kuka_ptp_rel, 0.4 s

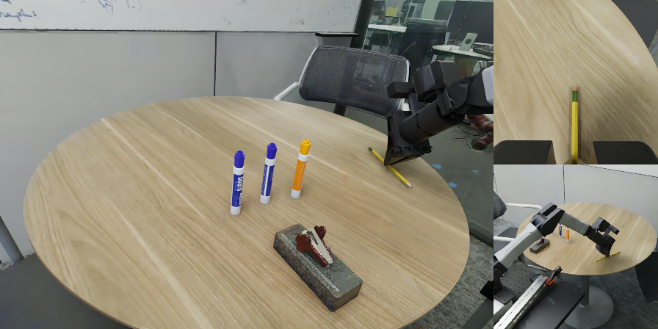R joints -21 152 113 -7 3 3, 576 -225 17, 63 -30 -72, -43 -90 0, 5. Camera 268 403 334, 71 -50 -51, -53 -84 8

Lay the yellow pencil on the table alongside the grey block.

PTP_REL {A1 6.08, A2 -15.44, A3 -24.60, A4 9.69, A5 -0.72, A6 -0.90}
GRIP(0.0)
